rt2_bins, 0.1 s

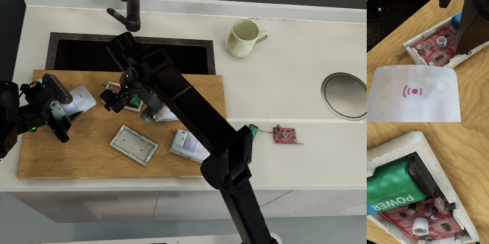R 438 33 65, 25 26 -93, -75 66 -2, 74. L 383 158 89, 56 -64 -53, -78 -61 -8, 59. Camera -5 -6 862, 40 -14 -91, -5 -99 12

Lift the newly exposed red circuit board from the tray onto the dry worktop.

0 129 130 129 129 128 124 39 126 129 127 128 129 135 126
